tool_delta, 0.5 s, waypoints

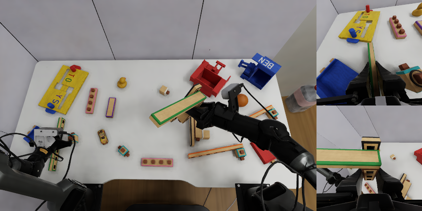R 82 577 244, -80 35 50, 60 58 55, 31. L -460 832 240, 0 64 76, 100 1 0, 15. Camera 854, -3 92 40, 100 4 0

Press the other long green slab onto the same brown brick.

R500500500500500500469 L498502501499500500524
